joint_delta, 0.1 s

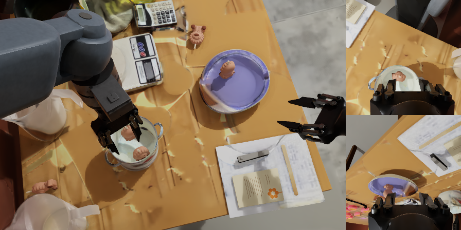R joints -83 -43 19 123 -90 -15 19, 409 -173 121, 40 65 -65, -86 51 -1, 50. L joints 96 68 -51 -108 -49 -21 58, 339 167 114, -26 -5 -96, -59 80 12, 49. Camera 141 -4 855, 34 9 -94, 2 -100 -9

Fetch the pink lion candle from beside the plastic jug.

R500500500500500500500501 L504535523571398534623501
